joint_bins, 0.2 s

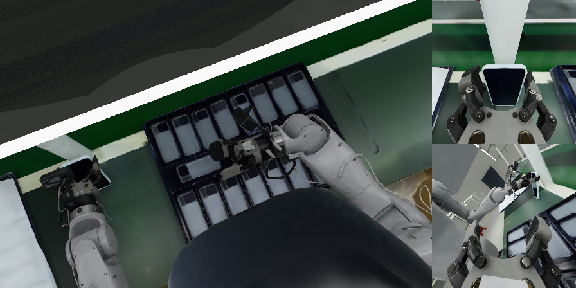R joints -79 -60 72 -95 9 -45 60, 333 -37 217, 5 100 6, 72 0 -70, 104. L joints 95 -82 -93 -103 80 -1 -19, 491 305 122, 94 1 -35, 1 -100 1, 87. Camera 191 18 1015, 23 -9 -97, -39 -92 0

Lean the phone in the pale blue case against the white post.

128 128 128 128 128 128 128 220 127 128 128 132 128 128 132 131
